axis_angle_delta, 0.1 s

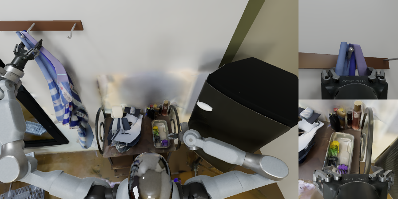R 410 -212 228, 53 10 -84, 18 -98 -1, 102. L 645 571 824, 89 -29 35, -31 -95 -1, 74. Camera -112 21 1235, 65 -4 -76, -3 -100 3

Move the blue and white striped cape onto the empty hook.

left position: 0.6 0.2 -1.9; rotation: -0.06 0.84 0.54 0.4; gripper: 3.4
